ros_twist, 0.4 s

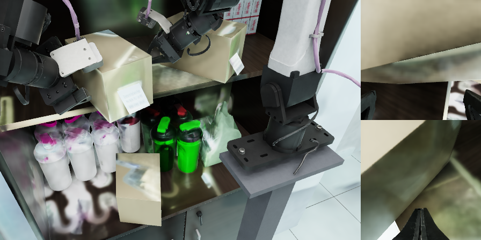R 334 -163 513, 37 67 -65, 85 -52 -5, 0. L 287 9 515, 59 -54 -60, -79 -21 -58, 85. Camera -287 29 830, 72 -33 -61, -40 -92 3

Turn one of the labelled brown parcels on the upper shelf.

right_twist: {linear: {x: 0.018, y: 0.026, z: 0.008}, angular: {x: 0.16, y: -0.14, z: -0.01}}
right_gripper: {position: 0.000}
left_twist: {linear: {x: 0.016, y: -0.008, z: -0.010}, angular: {x: 0.03, y: 0.01, z: 0.03}}
left_gripper: {position: 0.084}
